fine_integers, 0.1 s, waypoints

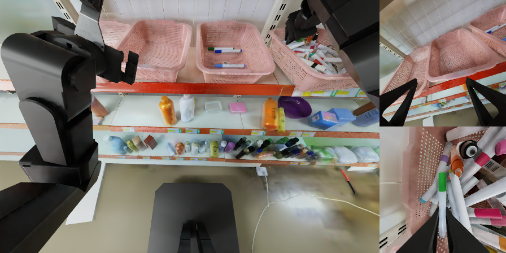R 801 -397 70, 45 -20 -87, -88 -23 -41, 12. L 529 216 171, 93 0 -37, -15 -91 -39, 99. Base. Camera 218 26 338, 50 0 -87, 1 -100 0
80130,-39735,6959,-22412,18528,-7431,1234,52895,21601,17109,-23595,5187,-15983,9911,0,0,0

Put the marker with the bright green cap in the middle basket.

80254,-39271,6856,-22358,18489,-7366,0,52895,21605,17109,-23512,5098,-15924,9911,0,0,-6
